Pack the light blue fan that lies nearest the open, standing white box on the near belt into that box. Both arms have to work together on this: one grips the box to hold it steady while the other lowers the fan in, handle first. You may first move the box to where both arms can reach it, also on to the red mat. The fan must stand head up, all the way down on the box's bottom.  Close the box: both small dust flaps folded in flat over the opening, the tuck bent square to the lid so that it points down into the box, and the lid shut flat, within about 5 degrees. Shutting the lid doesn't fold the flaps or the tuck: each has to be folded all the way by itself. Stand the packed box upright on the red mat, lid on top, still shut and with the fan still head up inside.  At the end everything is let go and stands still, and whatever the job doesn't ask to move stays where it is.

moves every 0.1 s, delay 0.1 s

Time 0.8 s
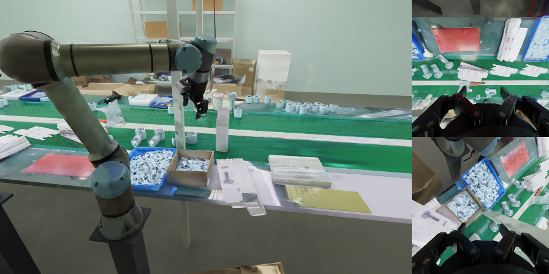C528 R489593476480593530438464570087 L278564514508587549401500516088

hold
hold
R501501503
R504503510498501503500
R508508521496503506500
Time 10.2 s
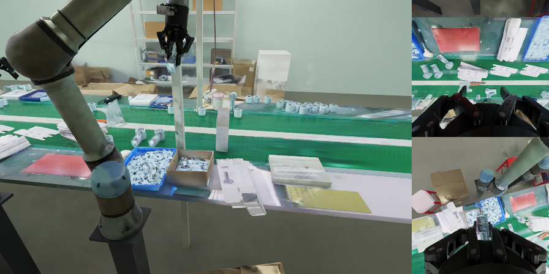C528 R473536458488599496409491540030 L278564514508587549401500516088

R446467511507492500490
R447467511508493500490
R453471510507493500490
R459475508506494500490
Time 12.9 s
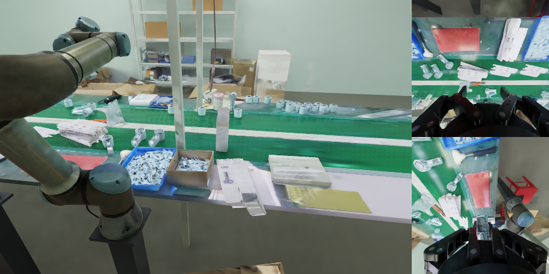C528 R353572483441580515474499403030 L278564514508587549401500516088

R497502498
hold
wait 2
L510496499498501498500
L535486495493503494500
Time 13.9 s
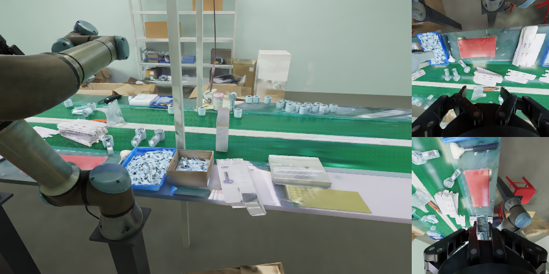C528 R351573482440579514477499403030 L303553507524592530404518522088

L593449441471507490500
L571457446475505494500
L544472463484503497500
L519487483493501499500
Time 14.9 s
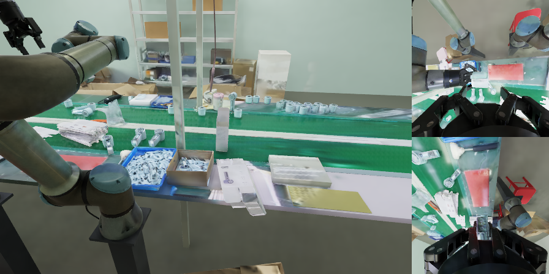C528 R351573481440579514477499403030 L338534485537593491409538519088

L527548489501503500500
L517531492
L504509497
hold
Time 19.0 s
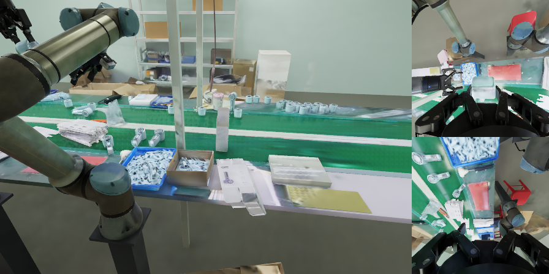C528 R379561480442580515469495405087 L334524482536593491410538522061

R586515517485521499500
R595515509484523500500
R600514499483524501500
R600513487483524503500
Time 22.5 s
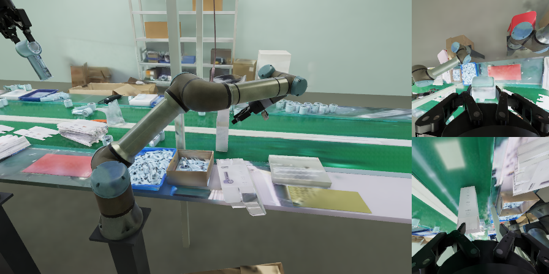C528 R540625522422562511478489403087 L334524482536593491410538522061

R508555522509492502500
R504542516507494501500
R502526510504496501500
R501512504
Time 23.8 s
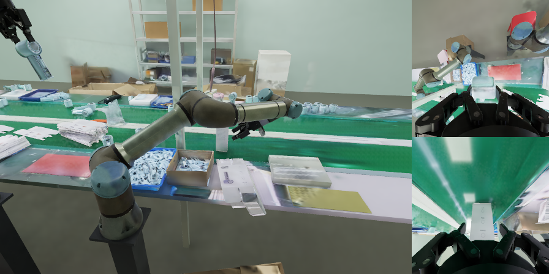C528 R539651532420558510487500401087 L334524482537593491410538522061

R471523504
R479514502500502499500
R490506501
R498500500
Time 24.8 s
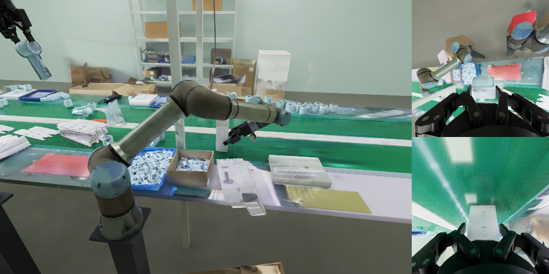C528 R530659533420559513484500401087 L334524482537593491410538522061

R500499500500500500461
R500499500500500500475
R500499500500500500479
R500499500500500500479
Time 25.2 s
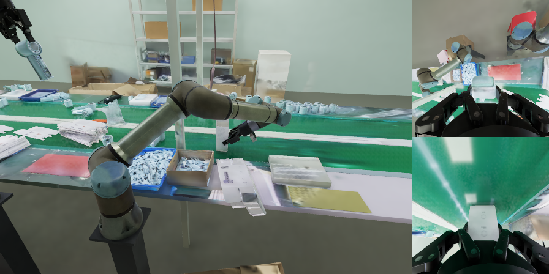C528 R529659533420559513484499401069 L334524482537593491410538522061

R500491501500500500479
R500482500
R500462498
R499449496
R493452481
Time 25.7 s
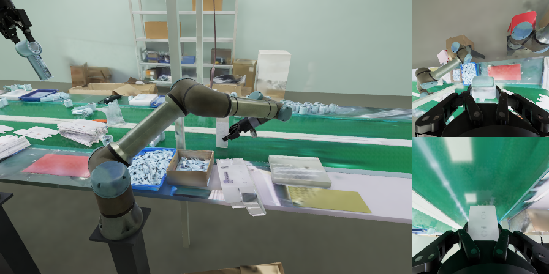C528 R529650533420559513484499401069 L334524482537593491410538522061

R487464467500501500490
R481471455500502500490
R481469454500503500490
R480469452
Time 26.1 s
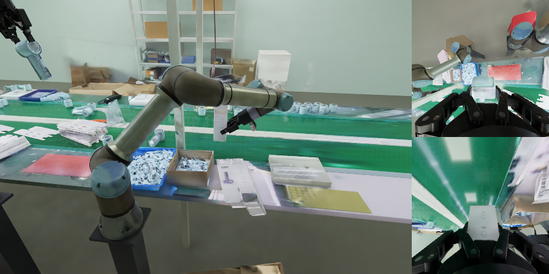C528 R525635521420559514482499402069 L334524482537593491410538522061

R480469452500502500490
R480470453
R480470453501502500490
R479469453501502500490
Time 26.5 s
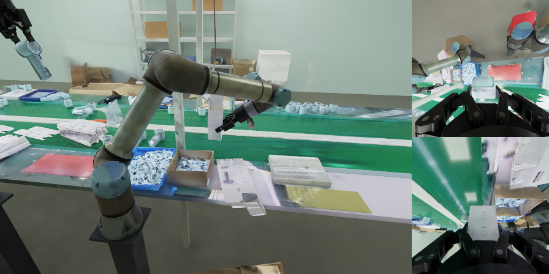C528 R517624504421559516480499402069 L334524482537593491410538522061

R478469453500503500490
R476469454
R475470455500502500490
R471470458500502500490
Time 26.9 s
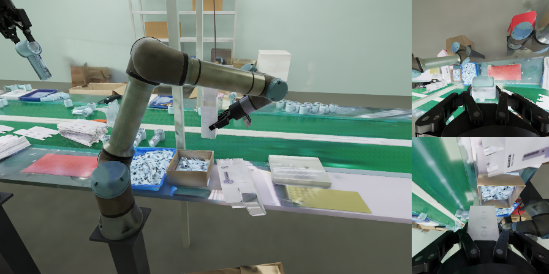C528 R509612487421559519477500403069 L334524482537593491410538522061

R469469459
R464469464500502501490
R461469467
R455470477500503500490
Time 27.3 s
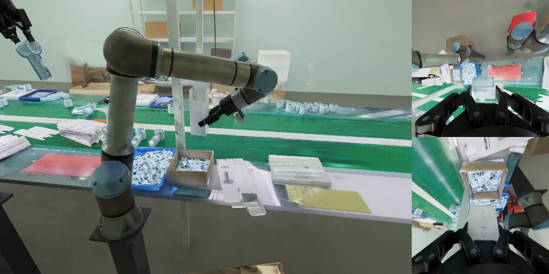C528 R497600473422559521474500403069 L334524482537593491410538522061

R452470483
R450470494500503500490
R450470501
R449470508500502501490
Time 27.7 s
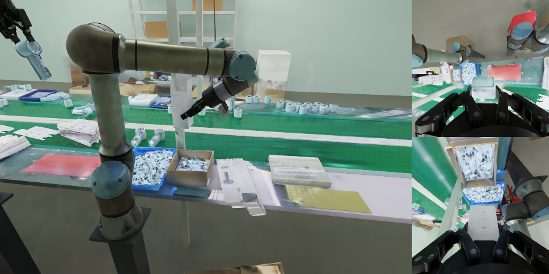C528 R479589468423559523471500404069 L334524482537593491410538522061

R448470509500502500490
R454473508
R460476506500502500490
R478487504
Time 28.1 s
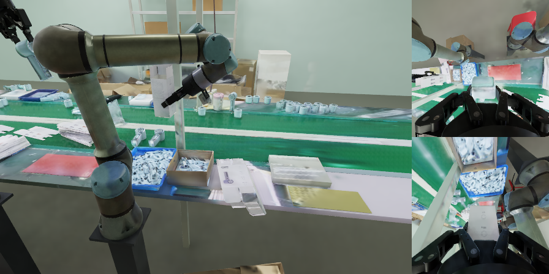C528 R461578471423559525469500405069 L334524482537593491410538522061

R491495502
hold
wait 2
R495504502
R480512507499499500490
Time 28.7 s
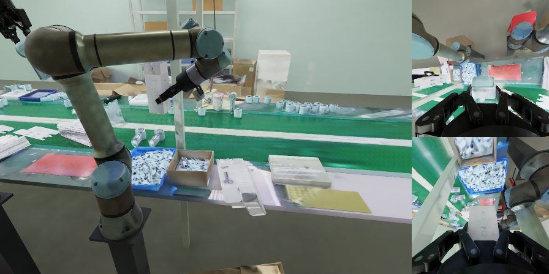C528 R457575472423559526468500405069 L334524482537593491410538522061

R459524514499498499490
R437536518499497498490
R420546517499497498490
R406553511499496498490
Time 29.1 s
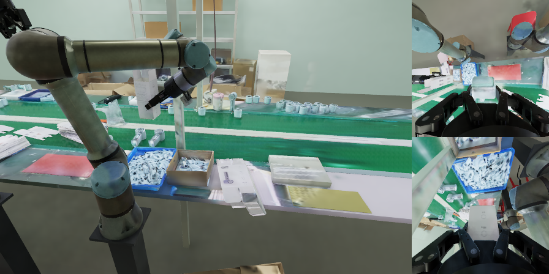C528 R441585477424560523471499404069 L334524482537593491410538522061

R400557502500496499490
R397558491501495499490
R402557482501496500490
R411553474500495501490
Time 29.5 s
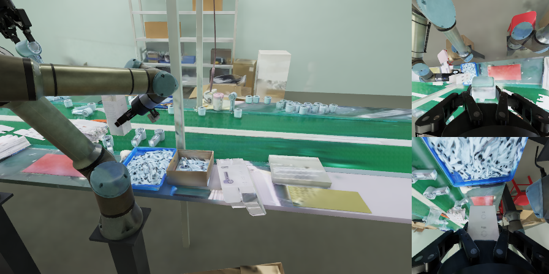C528 R405606477424562519476500403069 L334524482537593491410538522061

R426546472500496502490
R444536474500496502490
R466522482
R485510492
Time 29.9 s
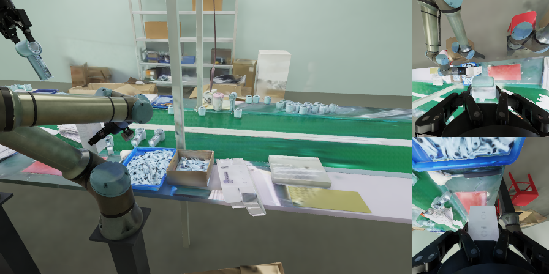C528 R379622468422560515481500402069 L334524482537593491410538522061

R496503498
hold
hold
hold
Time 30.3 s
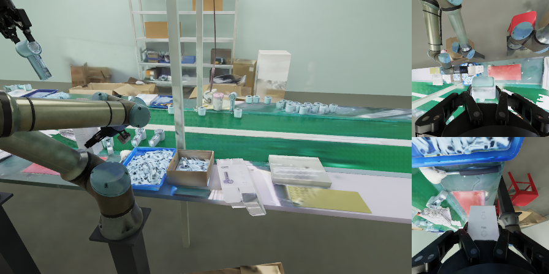C528 R377623467422560515481500402069 L334524482537593491410538522061

R500501501
R501502505
R501504510
R501507516500499500490
R500510521500498499490
R498513526500497499490
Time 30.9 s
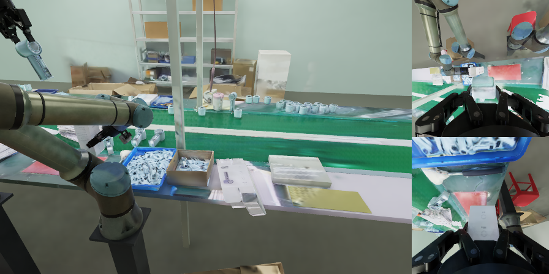C528 R377625471421560514482500402069 L334524482537593491410538522061

R494516529
R491520531500497500490
R487523531
R483525529500497500490
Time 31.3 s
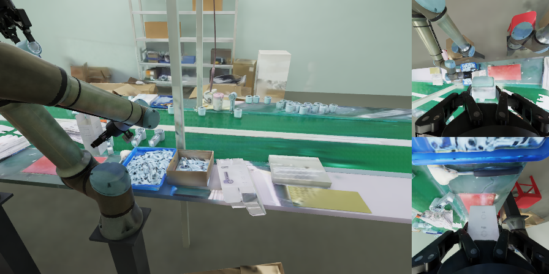C528 R375632481421561512485500401069 L334524482537593491410538522061

R478527527500497500490
R474529524500496500490
R472529521500497501490
R471529516500497501490
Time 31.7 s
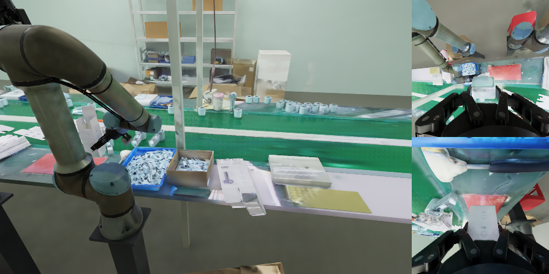C528 R367642491421561508489500401069 L334524482537593491410538522061

R472527512500497501490
R474525507500497501490
R477520505
R482515502500498501490
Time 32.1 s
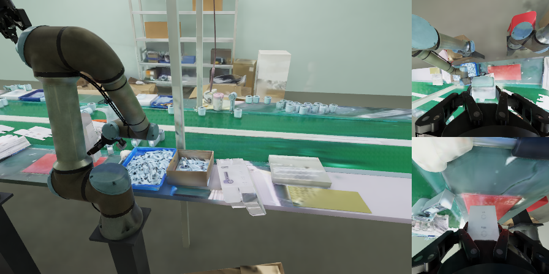C528 R357652495420560506493500400069 L334524482537593491410538522061

R489509502
R496504501
hold
hold
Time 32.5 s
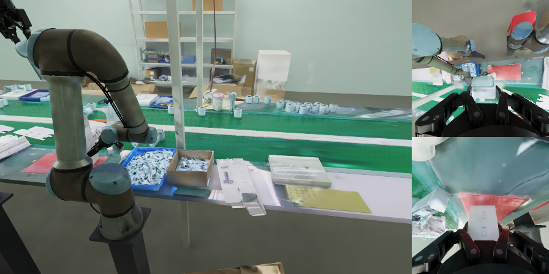C528 R353655495419559504494500400069 L334524482537593491410538522061

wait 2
R500501500
R500502500
R500503500
R500503500
R500503499
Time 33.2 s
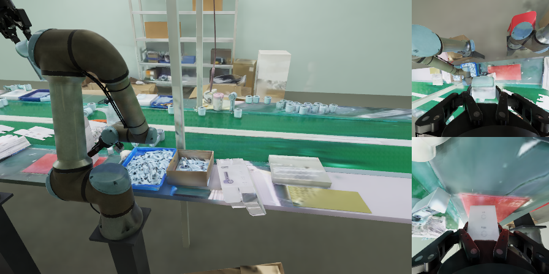C528 R353656495419559505494500400069 L334524482537593491410538522061

R500502499
R500503499
R500503500
R500503499
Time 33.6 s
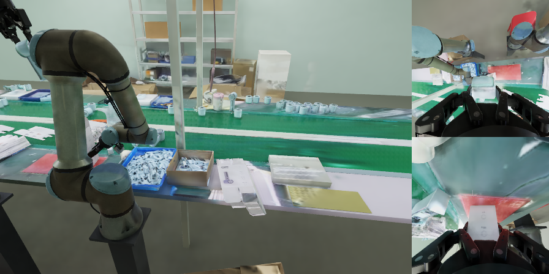C528 R353657495419559505494500400069 L334524482537593491410538522061

R500500500
hold
R500499500
hold
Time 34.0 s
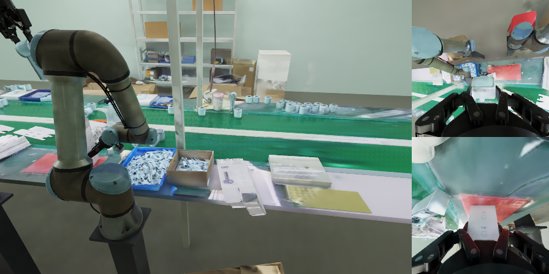C528 R353657496419559505494500400069 L334524482537593491410538522061

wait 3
L501502500501501501490
L503506502502504501490
L506512505503510502490
L509517508505515503490
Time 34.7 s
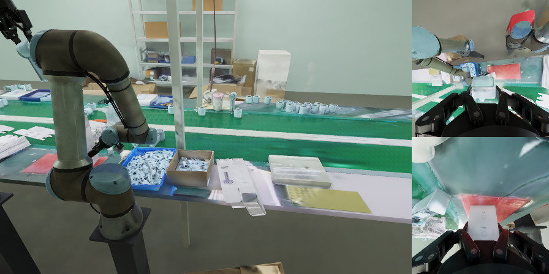C528 R353657496419559504494500400069 L335525482535593491410536525061

L512523510506520504490
L514528511507523504490
L516533513507527505490
L517535513508530506490
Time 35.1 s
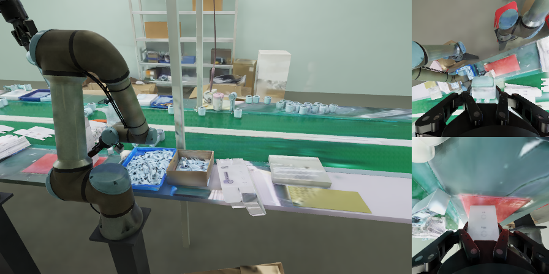C528 R353657496419559504494500400069 L339534486529595490419529550061

L517537512507532506490
L517539511507533506490
L516540511506533506490
L516539510506533505490
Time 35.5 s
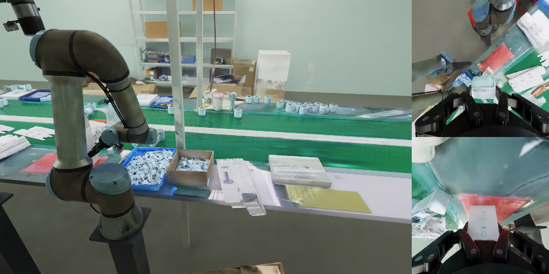C528 R353657496419559504494500400069 L345548490517598490444518581061

L514537508504532505490
L513535507503531505490
L511532506502528505490
L509529505502525504490
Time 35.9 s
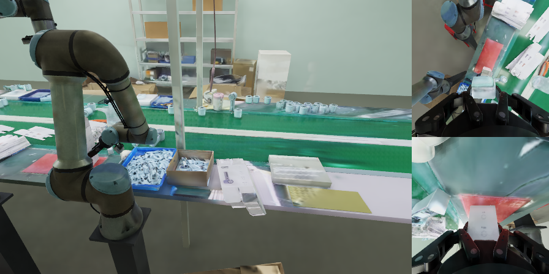C528 R353657496419559504494500400069 L350561493507599490480511597061

L507524503502520504490
L506518502501515503490
L504511501500509502490
L502505500500504501490
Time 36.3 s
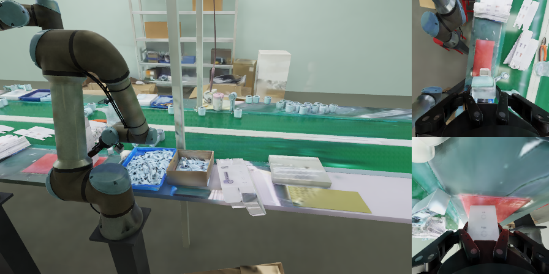C528 R353657496419559504494500400069 L352569494500600491503508600061

hold
hold
hold
hold
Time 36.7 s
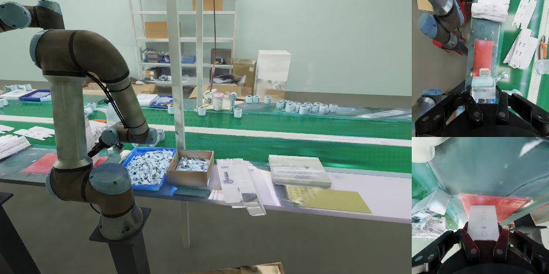C528 R353657496419559504494500400069 L352570494499600492505508600061

L500506500
L500512500
L501516501
L501515501
L501515501
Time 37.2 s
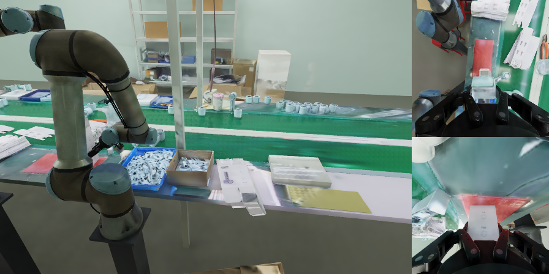C528 R353657496419559504494500400069 L353574494499600492505509600061

L500516500
L500515500
L500513505
L500510510
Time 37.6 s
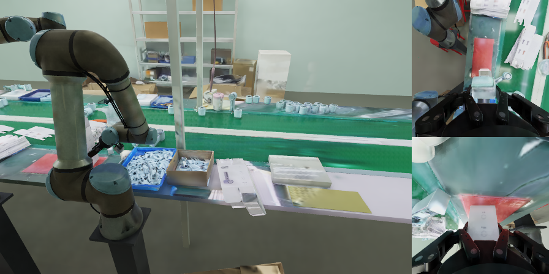C528 R353656496419559504494500400069 L353580495499600492505508600061

L500510513
L501511513
L501511513
L501511513
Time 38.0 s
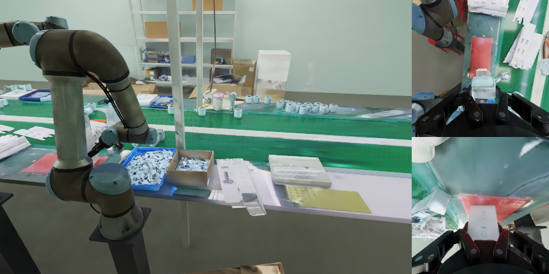C528 R353656496419559504494500400069 L353584499499600492505508600061

L500511513
L500511513
L500507509
L500506499
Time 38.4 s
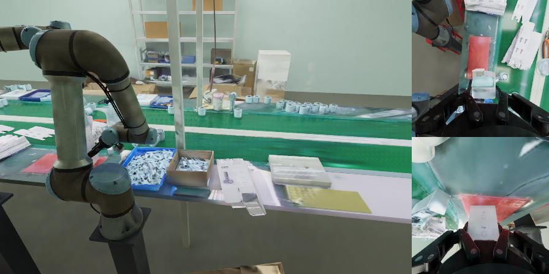C528 R353656496419559504494500400069 L353588503499600492505508600061

L499506490
L499507485
L499506485
L500506486
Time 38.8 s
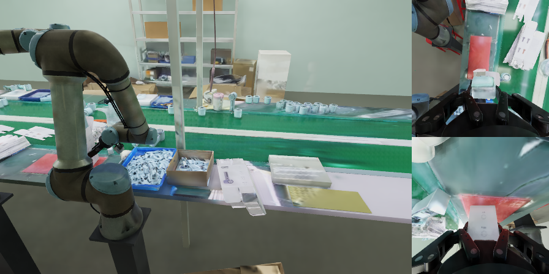C528 R353656496419559504494500400069 L353590500499600492505508600061

L500507486
L500505488
L500509492
L500512496
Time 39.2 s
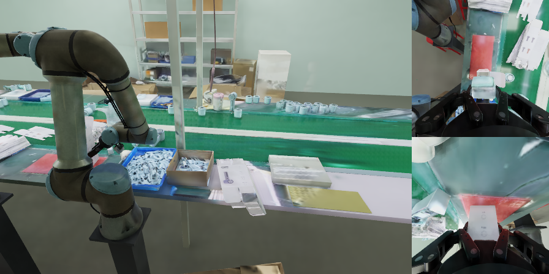C528 R353656496419559504494500400069 L353593496499600492505508600061

L500516498
L500509499
L500509499
L500511500
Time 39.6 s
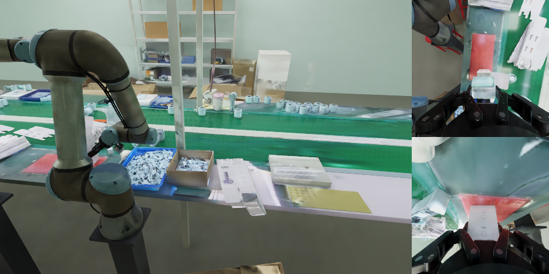C528 R353656496419559504494500400069 L353597495499600492505508600061

L500516500
L501516500
L500516500
L500516500
